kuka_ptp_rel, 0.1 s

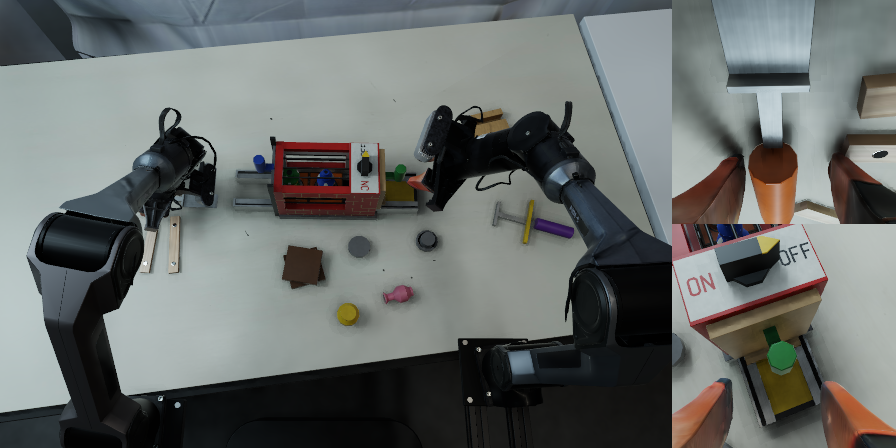R joints -4 92 -53 44 50 -89, 331 -206 148, 29 48 -82, 85 -52 0, 43. L joints -11 128 -79 33 59 60, 393 278 16, 6 50 -87, -99 15 2, 44. Camera 6 -2 869, 32 -7 -94, -14 -99 2

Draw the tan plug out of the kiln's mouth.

R: PTP_REL {A1 1.09, A2 1.23, A3 0.36, A4 1.22, A5 -1.75, A6 -0.72}
R: GRIP(43.5)
L: PTP_REL {A1 0.07, A2 0.01, A3 0.13, A4 0.05, A5 -0.13, A6 -0.03}
L: GRIP(43.7)
